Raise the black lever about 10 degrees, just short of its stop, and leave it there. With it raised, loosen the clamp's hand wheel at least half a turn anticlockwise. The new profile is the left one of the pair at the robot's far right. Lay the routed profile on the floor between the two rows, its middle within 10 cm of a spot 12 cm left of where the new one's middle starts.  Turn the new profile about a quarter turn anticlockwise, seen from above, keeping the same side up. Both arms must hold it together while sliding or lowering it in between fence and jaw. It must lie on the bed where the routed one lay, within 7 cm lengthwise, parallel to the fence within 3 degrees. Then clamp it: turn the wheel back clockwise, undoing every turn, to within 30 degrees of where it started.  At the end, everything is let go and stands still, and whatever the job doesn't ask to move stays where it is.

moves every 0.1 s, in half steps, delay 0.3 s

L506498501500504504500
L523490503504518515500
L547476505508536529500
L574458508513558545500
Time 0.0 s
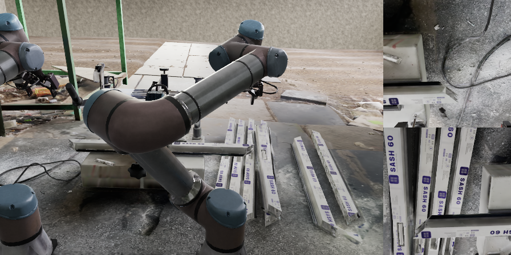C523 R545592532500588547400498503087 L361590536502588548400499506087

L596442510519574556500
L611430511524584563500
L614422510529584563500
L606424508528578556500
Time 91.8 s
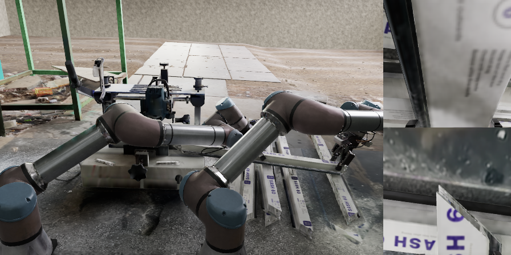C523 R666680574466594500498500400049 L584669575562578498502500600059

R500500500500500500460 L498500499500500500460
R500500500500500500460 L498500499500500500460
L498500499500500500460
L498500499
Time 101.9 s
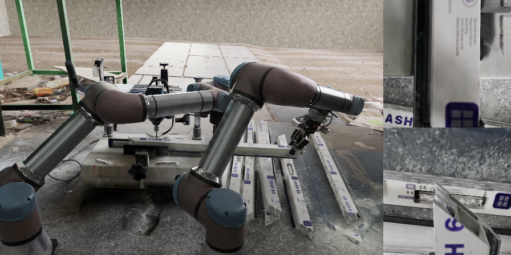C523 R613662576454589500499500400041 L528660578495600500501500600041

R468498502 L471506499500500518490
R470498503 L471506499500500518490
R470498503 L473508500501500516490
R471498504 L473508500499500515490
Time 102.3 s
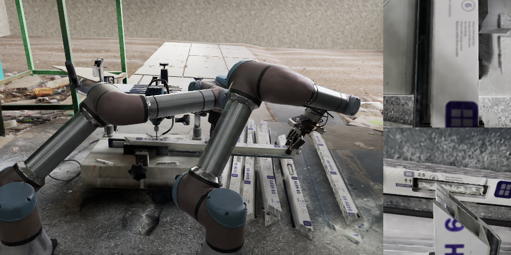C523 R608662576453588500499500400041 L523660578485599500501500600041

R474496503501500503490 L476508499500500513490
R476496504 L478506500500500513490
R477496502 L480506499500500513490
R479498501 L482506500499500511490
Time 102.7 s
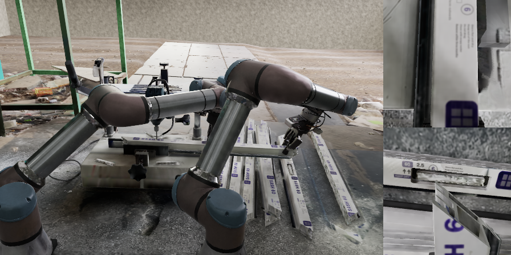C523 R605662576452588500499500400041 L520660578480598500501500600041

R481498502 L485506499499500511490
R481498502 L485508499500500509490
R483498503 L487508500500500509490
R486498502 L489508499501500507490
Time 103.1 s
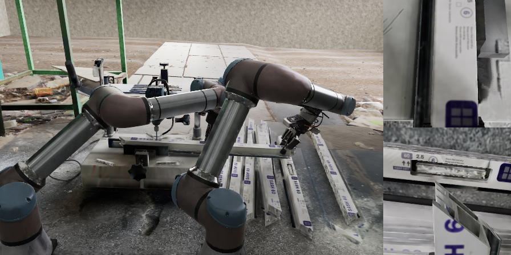C523 R602662576452588500499500400041 L517660578474597500501500600041

R487498503 L491506500499500506490
R487498503 L492506498499500506490
R487498503501500503490 L494506499499500506490
R487498503 L494506499499500506490
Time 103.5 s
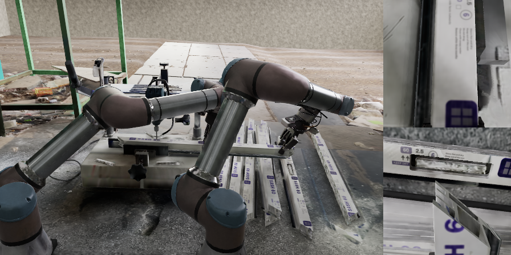C523 R601662576452588500499500400041 L515660578472596501501500600041

R487498503 L494506499
R488496501 L492506498499500506490
R488496501 L492508498
R488496501 L492508498499500506490
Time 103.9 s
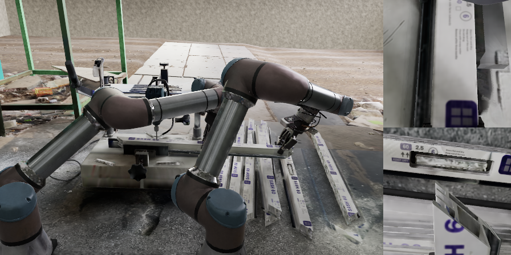C523 R600662576451587500499500400041 L514659578469595500501500600041

R488498501 L492508498499500506490
R488498501 L494508499499502506490
R488498501 L494506499499502506490
R490498502 L494506499
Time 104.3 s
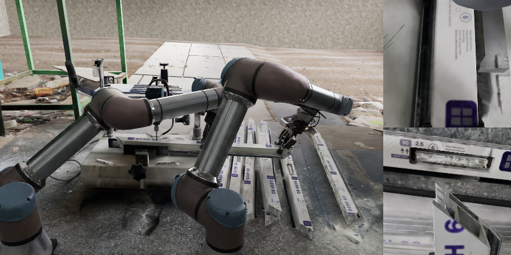C523 R599662576451587500499500400041 L513659578467594500501500600041

R492498503 L496506500
R494498504 L498506499
R495498502 L500506500
R496498503 L500506500
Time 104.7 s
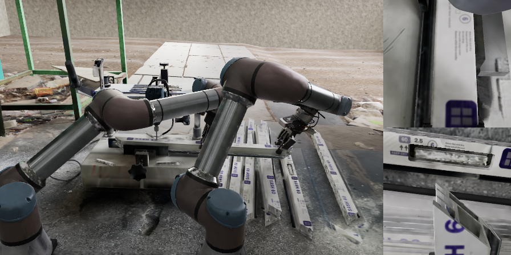C523 R598662576451587500499500400041 L512659578465594500501500600041

R496498503 L501506498
R496498503 L503506499
R496498503 L503506499
R496498503 L503506499
R496498503 L503506499500500500524
R496498503 L503506499500500500524
R496498503 L503506499500500500524
R496498503 L503508499500500500524
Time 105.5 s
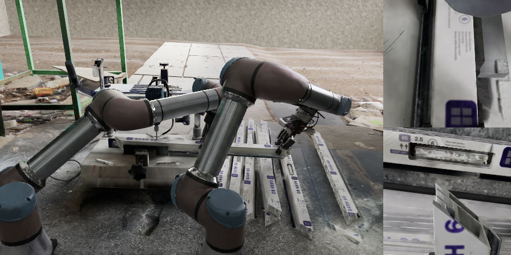C523 R598662576451587500499500400041 L512659578465594500502500600041

R497498501 L505506498501500498524
L506506496499500497508
L518506496500500491500
L529502496498500486500
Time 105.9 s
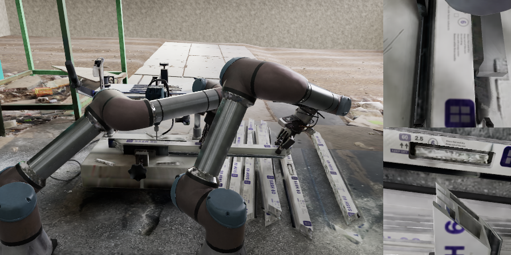C523 R597662576451587500499500400041 L512660579465594501502500600061

L538502496498500481500
L542502496499500479500
L544502497500500478500
L544502497500500478500
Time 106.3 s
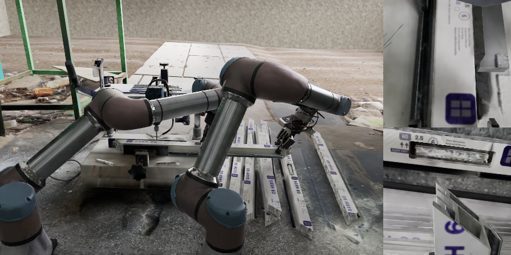C523 R597662576451587501499500400041 L514660578468595501501500600065

L544502497499500475500
L544500497499500475500
L544500497499500475500
L546500498499500475500
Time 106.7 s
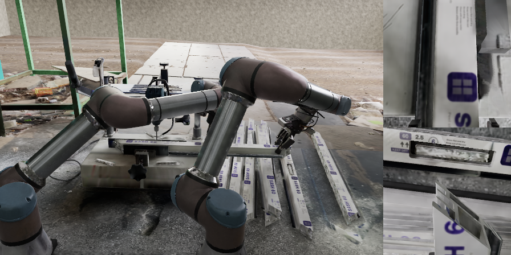C523 R597661576451587501499500400041 L520660578478598501501500600065

L546502498499500475500
L546502498499500475500
L545502500499500475500
L545502500499500475500
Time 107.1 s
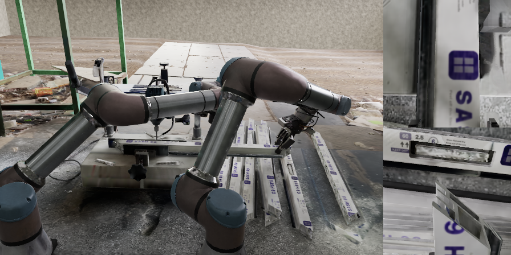C523 R597661576451587501499500400041 L525660578489599501501500600065

L545502500499500475500
L545500500498500477500
L545500500498500477500
L545500500498500477500
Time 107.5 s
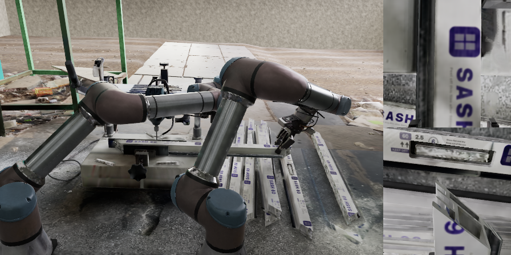C523 R597661576451587501499500400041 L530660578498600500501500600065

L543502499500500478500
L543502499500500478500
L544502497499500479500
L546502498499500479500
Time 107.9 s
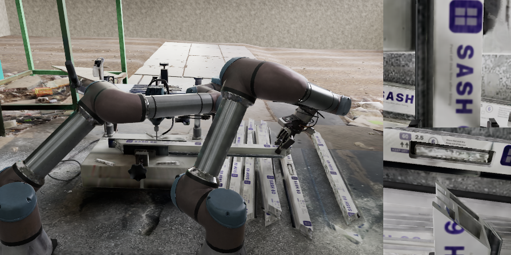C523 R597661576451587501499500400041 L536660578508600500501500600065

L545502500499500479500
L543502499499500479500
L534504499499500484500
L530506499498500486500
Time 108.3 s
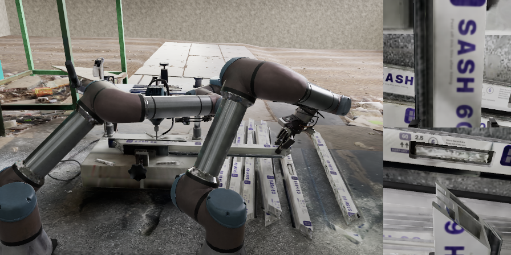C523 R597661576451587501499500400041 L541660577517598500501500600065

L528508498498500486500
L527508500498500486500
L527510500497500487500
L524510501499500488500
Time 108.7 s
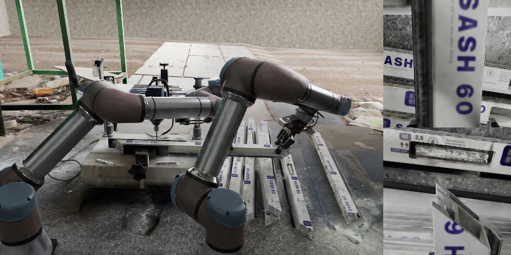C523 R597661576451587501499500400041 L546659577525597500501499600065

L522510500498500490500
L521510499498500490500
L516510499499500493500
L513510500
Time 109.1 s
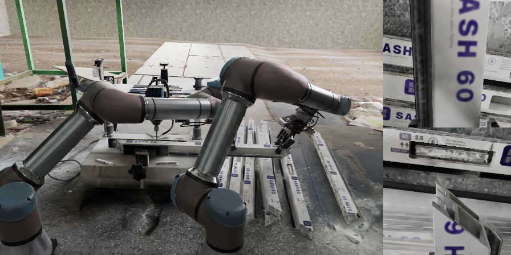C523 R597661576451587501499500400041 L550659577531595500501500600065

L513510500500500496500
L512510499
L512510499
L512510499499500497500
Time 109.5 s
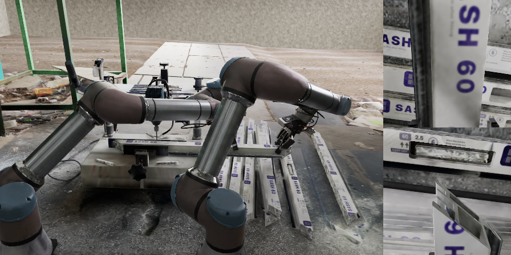C523 R597661576451587501499500400041 L552659577534594500502500600065

L513510497
L513508497
L513508497497500496500
L511508496
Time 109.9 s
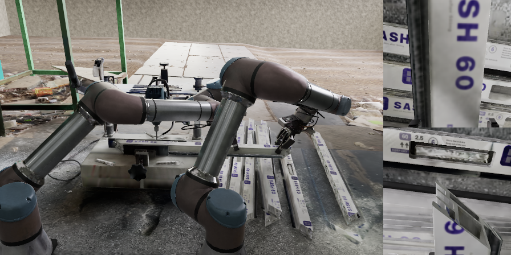C523 R597661576451587501499500400041 L553659578536593500501499600065

L510508498
L510508498
L509508500499500497500
L509508500
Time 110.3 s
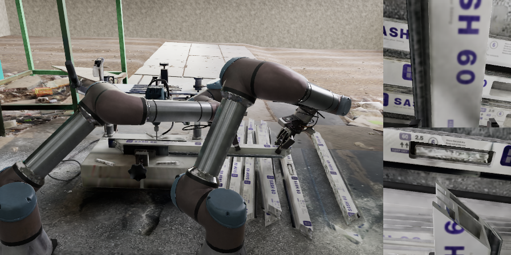C523 R597661576451587501499500400041 L554659577537593500501500600065

L510508498
L510510498
L508510497
L505508498
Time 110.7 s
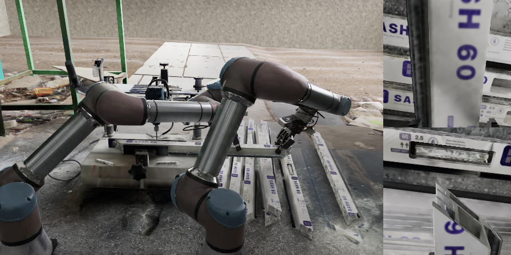C523 R597661576451587501499500400041 L555659577538592500501500600065

L505508498
L504508497498500499460
L504506497498500499460
L501506498500500500460
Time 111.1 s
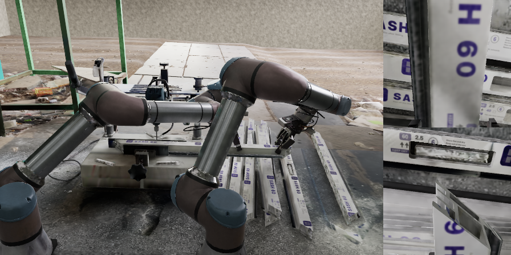C523 R597661576451587501499500400041 L556659578538592500501500600065

hold
L498502499500500500460
L498502499500500500460
L498502499500500500460
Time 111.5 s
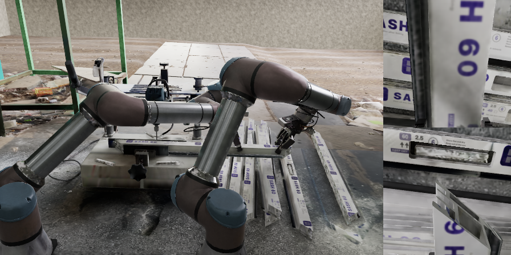C523 R597662576451587501499500400041 L557660577539592500501500600041

L498502499500500500460
hold
hold
L496502498
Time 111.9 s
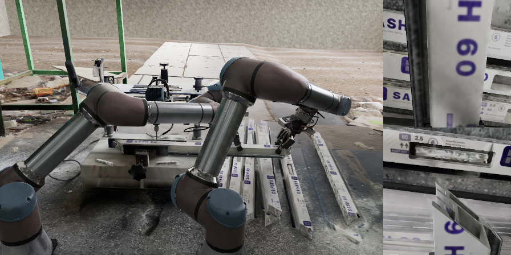C523 R597662576451587501499500400041 L557660577539592500501500600041

L496502498
L496502498
L496502498
R497498501 L495502497
R495498502 L494502499
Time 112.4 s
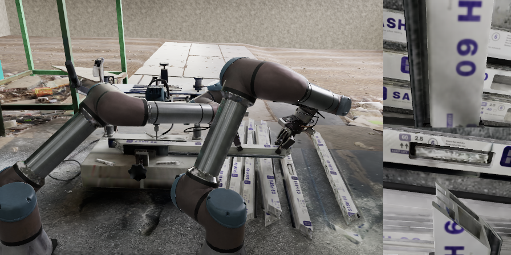C523 R597662576451587501499500400041 L557660577539592500501500600041

R488496501 L487502498500500504490
R484496501499502502490 L483502498499500506490
R477496502 L474500498500502509490
R470494501 L467500499499502511490
R463494502501500503490 L461500498499502515490
R459496502 L456502498498500517490
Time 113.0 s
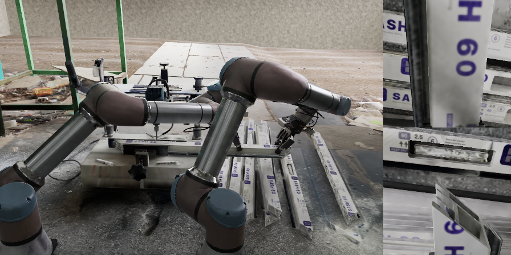C523 R597662576450587500499500400041 L556660577539592500501500600041

R456496503501500503490 L453502499499500520490
R454496502501500503490 L451502500499500520490
R500500500500500500490 L500500500500500500490
R500500500 L500500500500500500490
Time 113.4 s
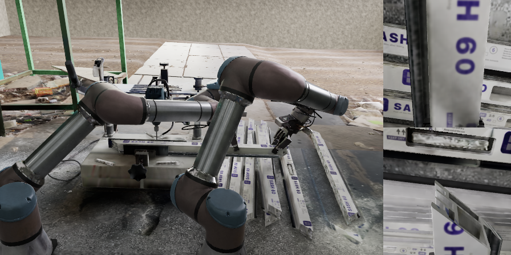C523 R593661576450586500498500400041 L552660577534594500502500600041

R510500498 L506498501
R510500498 L506496501
R508502497 L504498500
R505502498
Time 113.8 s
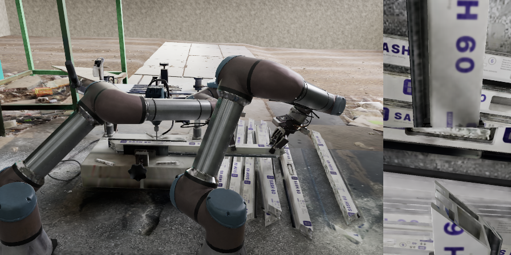C523 R591661576449586501498500400041 L550660578531595500501500600041

R504502497
hold
hold
hold
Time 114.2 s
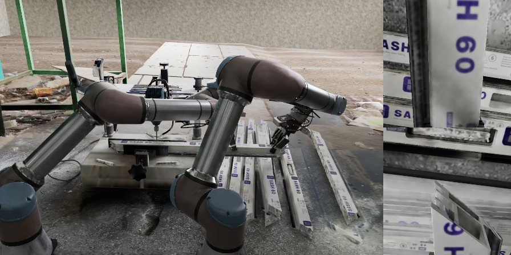C523 R591661576449586501498500400041 L550660578532595500501500600041

L499496502
R500500500 L499496502
R496500500 L493496501500500504490
R491500500 L486496502501500507490
R486500502501500503490 L481496502499500511490
R481498502 L479496503501500512490
R475496501 L471496504501500516490
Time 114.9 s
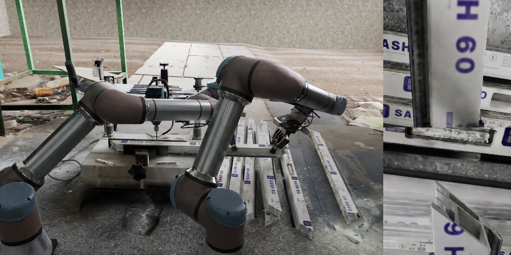C523 R591661576449586500499500400041 L550660577531595499501500600041

R468496502 L465496503500500518490
R463496502501500503490 L459496502501500521490
R459496502 L454496502501500521490
R456496503 L453496504501500521490
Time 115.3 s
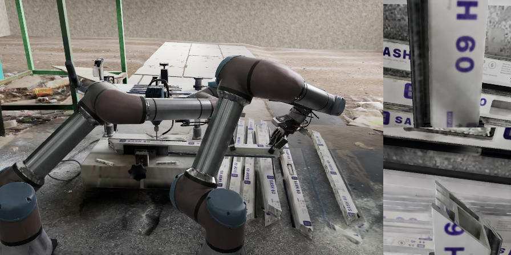C523 R589661576448586500499499400041 L548660577527596499501500600041

R456496503501500503490 L452496503500500522490
R454496502 L449496504502500523490
R454496502500500504490 L449496504502500523490
R454496502 L452496503502500523490
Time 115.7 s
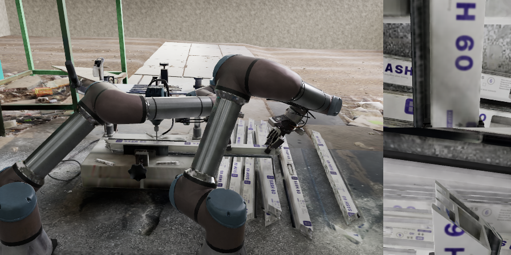C523 R584661576447585500499499400041 L542660578518598499501500600041

R454496502 L452496503502500523490
R454496502501502503490 L452496503500500522490
R454496502 L452496503500500522490
R454496502501502503490 L452496503502500523490
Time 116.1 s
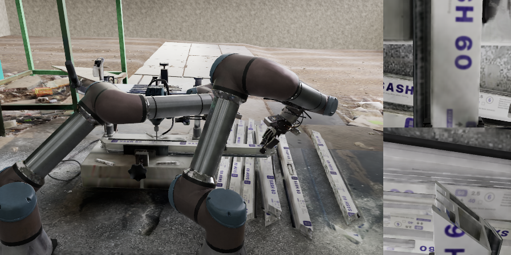C523 R579661576446584500499499400041 L537660578509600500501500600041

R454496502 L452496503501500525490
R454496502501500503490 L452496503501500525490
R454498502 L452496503501500525490
R465498503 L462496504501500521490
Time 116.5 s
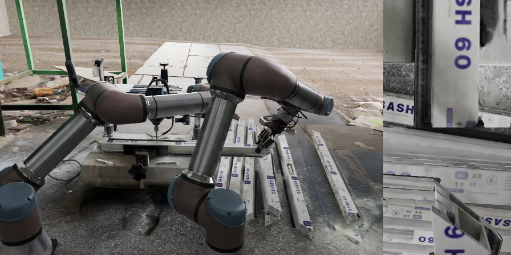C523 R573661576445584500499499400041 L531660578499600500501500600041

R465498503501500503490 L463496502502500519490
R468498502 L465496503502500519490
R470498501 L470496503501500516490
R470498501 L470496503501500516490
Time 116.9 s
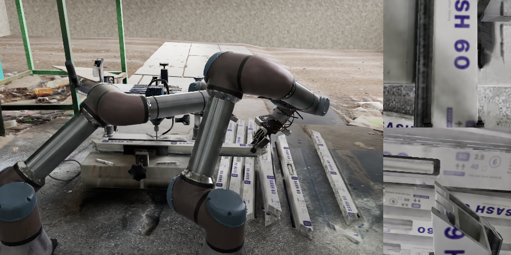C523 R569661576444583500499499400041 L526660578490599500501500600041

R472498502501500503490 L470496503501500516490
R472498502 L472496502501500516490
R477498502 L477496502500500513490
R478498500 L477496502501500512490
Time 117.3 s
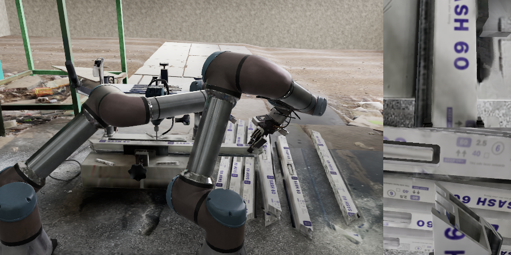C523 R565661576443583500499499400041 L523660578483599500501500600041

R479498501 L479496503501500512490
R479498501 L479496503502500510490
R481498502 L479496501500500509490
R482498500 L481496502500500509490
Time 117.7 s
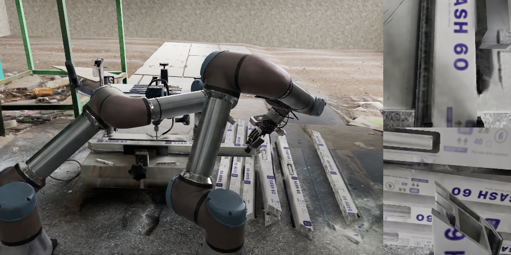C523 R562661577443582500499500400041 L519660578477597500501500600041

R486498502501502503490 L486496502501500507490
R487498500 L486496502501500507490
R487498500 L487496503501500507490
R488498501 L487498503501500507490
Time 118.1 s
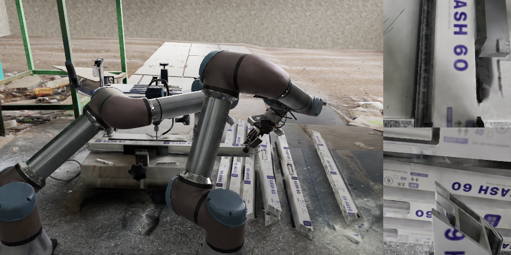C523 R560661577443582500499500400041 L517660578473596500501500600041

R488498501 L487498503501500507490
R488498501 L488498501
R488498501 L488498501
R488498501 L488498501500500504490
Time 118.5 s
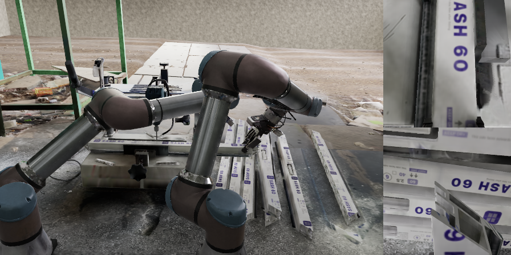C523 R559661576442581501499500400041 L516660578471596500501500600041

R488498501 L488498501500500504490
R488498501 L488496501499500506490
R488498501 L488496501499500506490
R490498502 L490496502501500507490
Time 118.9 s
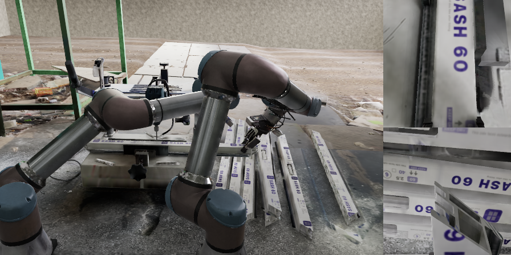C523 R558661576442581501498500400041 L515660578469595500501500600041

R490498502 L490496502501500507490
R490498502 L490498502
R490498502 L490498502
R493498501 L493498501
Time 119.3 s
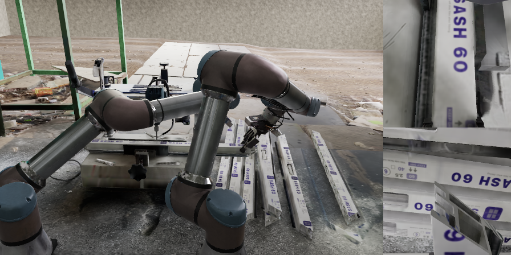C523 R557661577442581501498500400041 L514660578467594500501500600041

R493498501 L495498502
R496498500 L495498502
R496498500 L497498501
R496498500 L497498501
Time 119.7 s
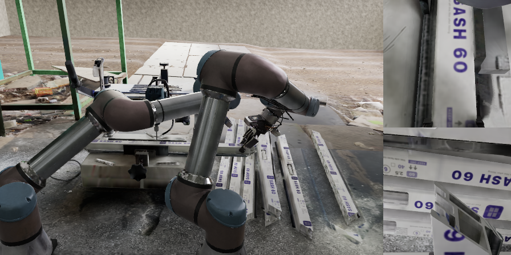C523 R556661577442581501498500400041 L513660578465594500501500600041

R496498500 L497498501
R496498500 L497498501
R496498500 L497498501
R496498500 L497498501
R497498501 L497498501
R497498501499500502525 L497496501500500500525
R497498501499500502525 L497496501500500500525
R497496501499500502525 L499496502500500500525
R499496502500500500525 L499496502500500500525
R513482500500500500518 L505478503500500500524
R527466500 L513462502500500500508
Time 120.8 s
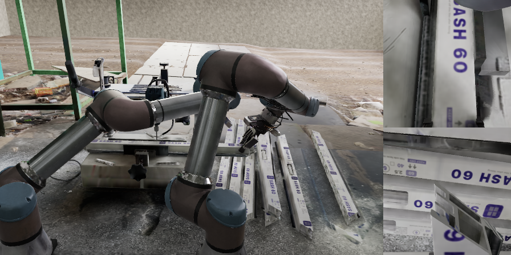C523 R556660576441581501498500400048 L512660578465594500501500600041

R537438485503494495500 L518438496
R544416470504490491500 L521420488500498496500
R534402441507480481500 L504404457500494487500
R522392415510472471500 L486396430500490478500
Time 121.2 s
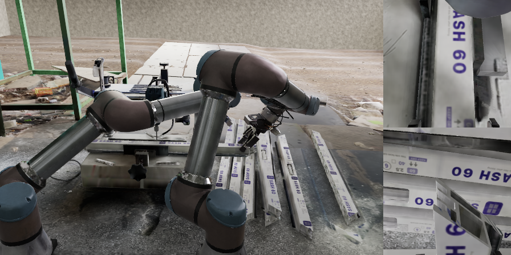C523 R557658577441581501498500400066 L513656578465594500501500600066

R512388396513464466500 L465390404500486469500
R504388384513460462500 L452382386500484460500
R498388378513458462500 L442384375499482457500
R498416405509468469500 L452412400499486466500
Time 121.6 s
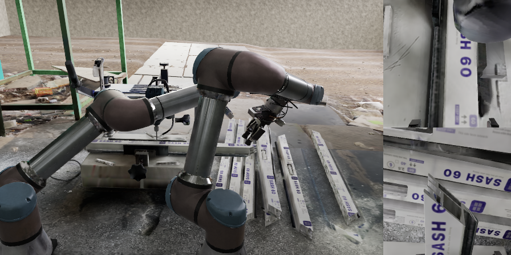C523 R561647571447585499505502400066 L514647574469595499499501600065

R496416404509468469500 L450414399499484466500
R491414406510466467500 L447412400499484466500
R487404402511462465500 L441402394500484464500
R478396402513460462500 L434392395502482465500
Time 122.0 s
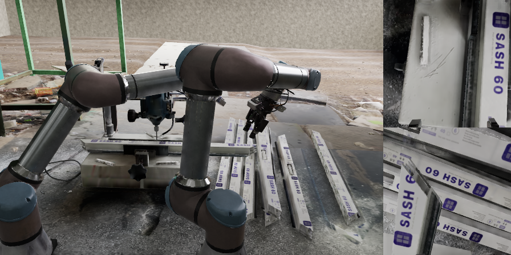C523 R561634558461592496522506403066 L508634561485599497492501600065

R471390405513458460500 L426388398501482467500
R461388413514456458500 L421386407501482471500
R452386422514456458500 L416386413502482474500
R440386432514454458507 L413384423502482479500
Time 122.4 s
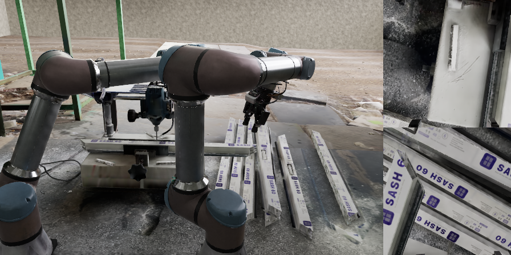C523 R559623547475597496537506407066 L501622549499600497486503599065

R431386441515454456507 L409384432500482482500
R421386452515454456511 L404384441500482487505
R415386460515452456511 L402384446501482489505
R410384466516452454508 L398384454502482492507
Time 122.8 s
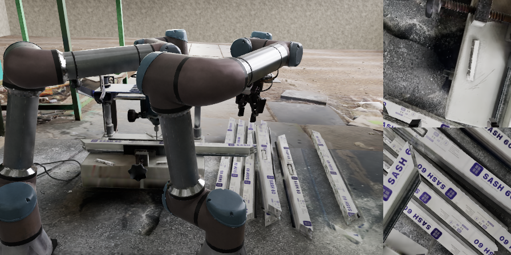C523 R553609537492600499554504416066 L491608539510599498478505598065

R407382471516452454507 L395384459501484494507
R404382472516452454507 L394386461501484494505
R403380474516454454507 L394384461503484495500
R402380476518454455507 L394382461503482495500
